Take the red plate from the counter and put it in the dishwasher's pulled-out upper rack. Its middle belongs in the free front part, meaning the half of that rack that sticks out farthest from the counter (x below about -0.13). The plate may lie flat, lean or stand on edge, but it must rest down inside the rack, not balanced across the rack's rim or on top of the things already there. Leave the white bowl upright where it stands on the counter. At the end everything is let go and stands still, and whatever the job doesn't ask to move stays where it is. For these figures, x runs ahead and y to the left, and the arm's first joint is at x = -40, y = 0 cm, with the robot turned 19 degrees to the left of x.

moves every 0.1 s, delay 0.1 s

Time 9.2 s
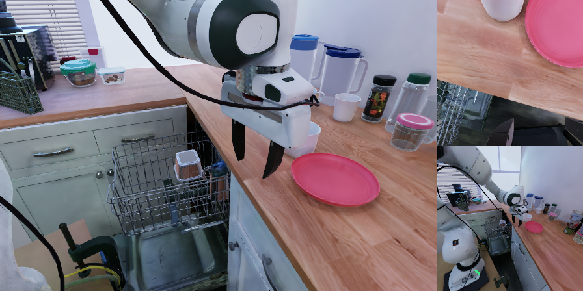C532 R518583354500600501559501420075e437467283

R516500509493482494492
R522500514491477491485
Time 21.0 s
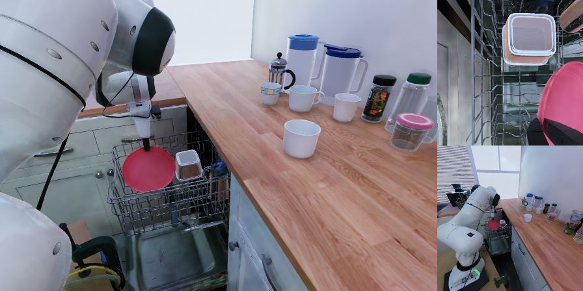C532 R428634451501600495533494406007e456514353

R501499498
R501499499
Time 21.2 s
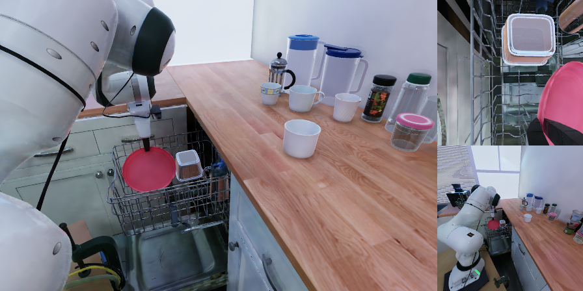C532 R428634451502600494533494406007e456514353

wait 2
R499507500
R497514500
R496524499
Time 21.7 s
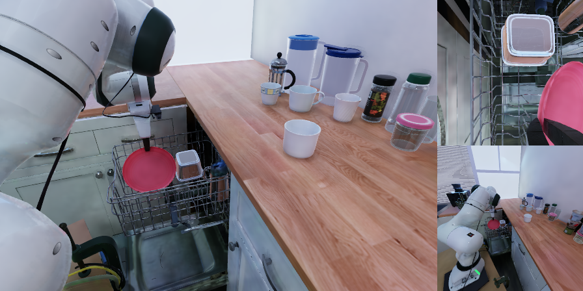C532 R429634451502600494533494406007e456514353

R494533500
R493537502
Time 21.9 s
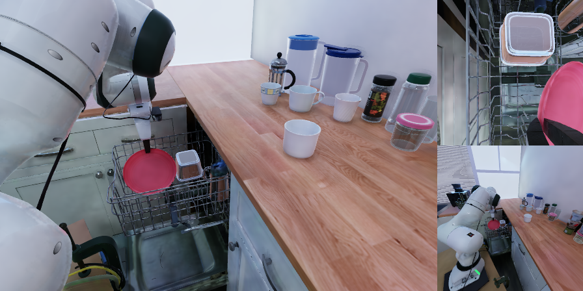C532 R429637450502600493533493406007e456515354

R493537504
R494533506
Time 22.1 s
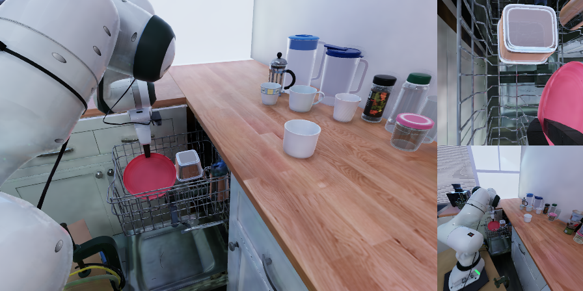C532 R428642449503600492533492406007e455517355

R495529507
R496524507
